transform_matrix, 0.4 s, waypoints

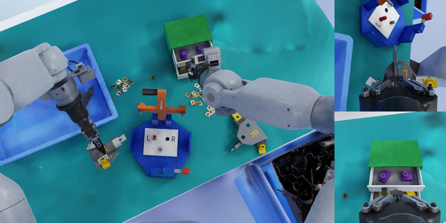R 626 -94 62, 59 14 -79, 23 -97 1, 0. L 349 176 102, -58 -38 -72, -60 -39 70, 4. Camera 115 3 1254, 29 0 -96, -2 -100 0
right matrix: 0.770 0.230 0.595 0.626 0.185 -0.973 0.136 -0.094 0.610 0.006 -0.792 0.062; gripper: 0.000
left matrix: 0.541 -0.605 -0.584 0.349 -0.841 -0.386 -0.379 0.176 0.003 0.696 -0.718 0.102; gripper: 0.004

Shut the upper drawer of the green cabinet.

right matrix: 0.768 0.224 0.600 0.672 0.180 -0.975 0.134 -0.085 0.615 0.005 -0.788 0.064
left matrix: 0.541 -0.605 -0.585 0.349 -0.841 -0.386 -0.379 0.176 0.003 0.697 -0.717 0.102; gripper: 0.000
